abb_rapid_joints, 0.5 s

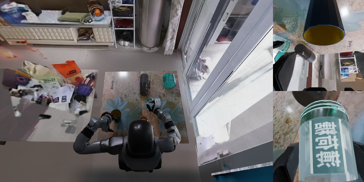R joints -31 -27 22 12 54 34 -8, 373 -89 30, 73 38 -57, 27 -93 -26, 65. L joints 18 86 39 -40 62 -61 -29, 222 185 161, 59 -21 -78, 34 94 0, 81. Camera -183 18 1182, 51 1 -86, 2 -100 0
T_ROB_R: MoveAbsJ [-31.1,-26.5,22.3,11.6,54.3,33.7,-8.5], vmax, fine, tool0;
T_ROB_R: g_MoveTo 64.8;
T_ROB_L: MoveAbsJ [17.8,85.9,38.6,-39.7,62.0,-60.7,-28.7], vmax, fine, tool0;
T_ROB_L: g_MoveTo 81.0;

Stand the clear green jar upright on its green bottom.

T_ROB_R: MoveAbsJ [-31.8,-28.6,22.2,8.8,55.4,37.5,-9.8], vmax, fine, tool0;
T_ROB_R: g_MoveTo 23.7;
T_ROB_L: g_MoveTo 81.4;
